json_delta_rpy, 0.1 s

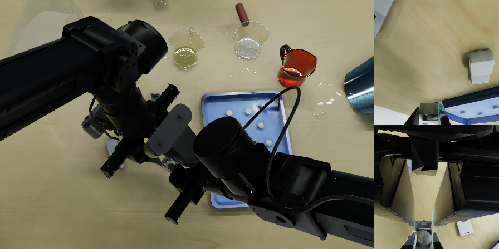R 218 5 60, 39 56 -73, 82 -57 0, 13. L 229 24 48, -29 -38 -88, 82 -58 -2, 17. Camera 2 12 711, 40 -4 -92, 0 -100 4

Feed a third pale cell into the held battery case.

{"right": {"position": {"x": -1.1, "y": 0.0, "z": -1.2}, "rotation": {"roll": -0.4, "pitch": -0.1, "yaw": 0.5}, "grip": 0.28}, "left": {"grip": 0.03}}
